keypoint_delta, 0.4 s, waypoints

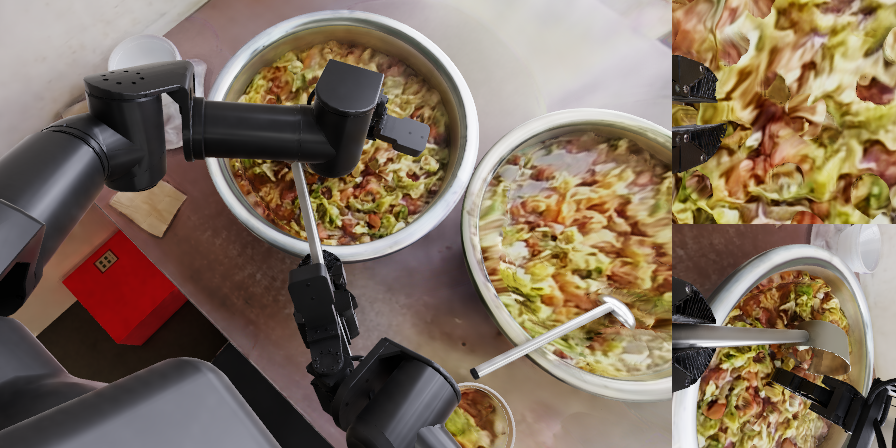R -29 759 157, -12 65 75, 96 -10 24, 19. L 11 856 374, -5 100 1, -28 0 -96, 16. Camera 962, 0 96 28, 100 0 0

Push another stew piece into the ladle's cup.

R498500498518500505481504495 L483494507466496506469495515
